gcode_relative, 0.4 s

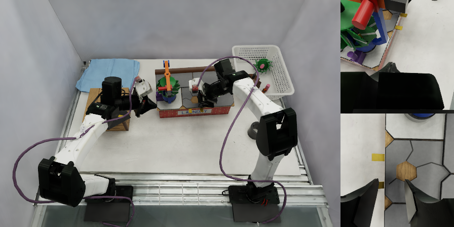R 379 -90 156, 9 73 -68, 98 6 20, 43. L 309 105 236, 35 -86 -36, -93 -37 -2, 0. Camera -157 10 958, 51 3 -86, 1 -100 -4

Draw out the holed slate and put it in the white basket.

T1 G91 G1 X0.0 Y0.0 Z0.0 A0.0 B0.0 C0.0 S43.6
T2 G91 G1 X0.1 Y-0.2 Z-0.7 A0.0 B0.2 C0.0 S0.0
